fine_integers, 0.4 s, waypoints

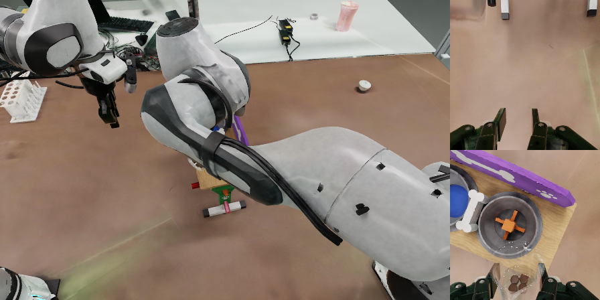R 248 8 273, 5 -8 -100, -84 -54 1, 51. L 390 252 283, 1 2 -100, -99 -13 -1, 36. Camera -202 3 857, 62 -6 -79, -10 -99 0
24842,802,27292,27100,-14803,1234,5140,39032,25199,28261,-23530,20540,63,3630

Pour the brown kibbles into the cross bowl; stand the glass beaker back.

24861,979,26795,27014,-14989,1185,1110,39102,25103,28208,-23559,20529,115,3587
